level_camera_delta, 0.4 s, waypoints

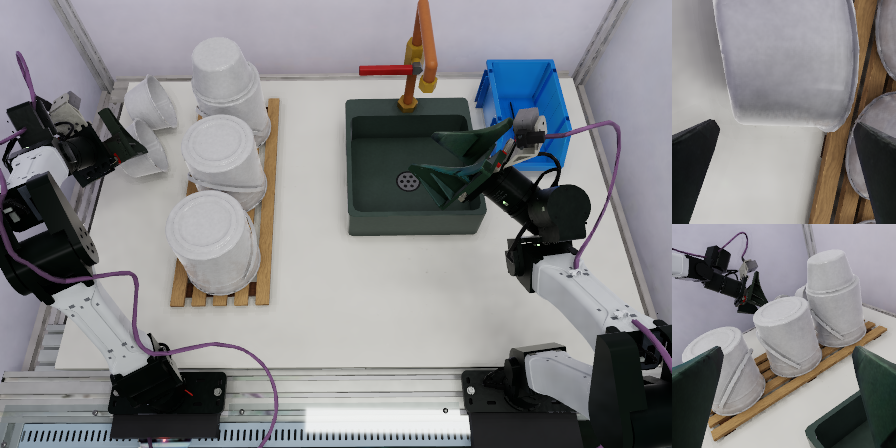R 134 620 463, -78 -33 54, 47 26 84, 86. L -443 843 622, 19 65 73, 87 -46 18, 87. Camera 943, -1 88 48, 100 1 0

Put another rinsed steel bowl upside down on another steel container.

R500500500500500500501 L501506514502501500501
